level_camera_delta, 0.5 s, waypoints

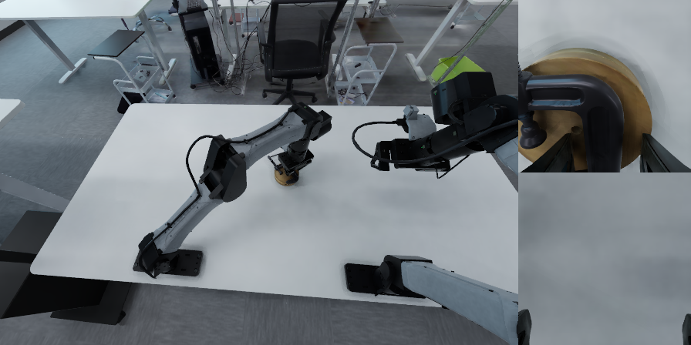R 331 412 261, 1 94 33, 100 1 -4, 98. L 98 584 349, -2 100 -3, 88 3 47, 44. Camera 620, -4 86 50, 100 4 0

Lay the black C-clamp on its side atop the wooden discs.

R500500500500499499501 L480430480513499483501
